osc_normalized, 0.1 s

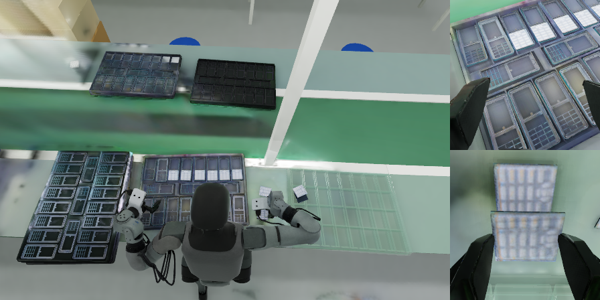R 172 -234 49, -1 -2 -100, 100 2 -1, 51. L 154 283 168, 76 -29 -59, -35 -94 0, 82. Camera -168 -34 1167, 50 2 -87, 7 -100 2

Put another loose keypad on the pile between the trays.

[0.000, 0.000, 0.000, 0.000, -0.001, -0.005, 0.04, 0.000, 0.000, 0.000, 0.000, 0.000, 0.000, -1.00]
